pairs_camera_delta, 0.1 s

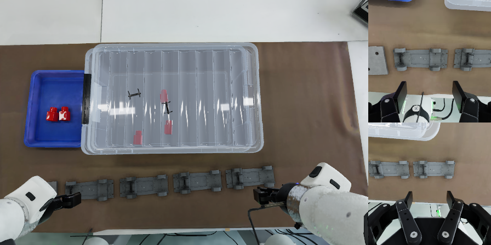R 252 193 573, 1 15 99, 100 -8 0, 69. L -360 229 611, 0 14 99, 100 -8 1, 69. Camera 858, 0 -14 -99

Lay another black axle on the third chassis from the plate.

R: position x=+0 y=+0 z=+0 rotation rx=+0.9 ry=-0.4 rz=-0.1 grip=+1 | L: position x=+0 y=+0 z=+0 grip=+1
